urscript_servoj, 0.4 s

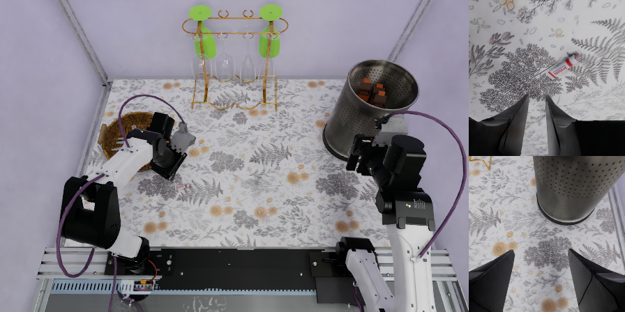R joints -4 38 54 -42 -1 0, 237 -317 267, 90 -5 -44, -5 -100 0, 61. L joints -14 86 58 -48 7 21, 265 235 65, 22 -16 -96, -57 -82 0, 19. Camera -171 14 943, 50 1 -86, 1 -100 -1
servoj([-0.0676, 0.6714, 0.9395, -0.7243, -0.0148, -0.0047]) # right
rq_move(83) # right
servoj([-0.2367, 1.5039, 1.0102, -0.8327, 0.1218, 0.3632]) # left
rq_move(201) # left

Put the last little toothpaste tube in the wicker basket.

servoj([-0.0676, 0.6714, 0.9394, -0.7221, -0.0148, -0.0047]) # right
rq_move(81) # right
servoj([-0.3653, 1.3836, 0.8602, -0.7054, 0.2932, 0.9622]) # left
rq_move(184) # left
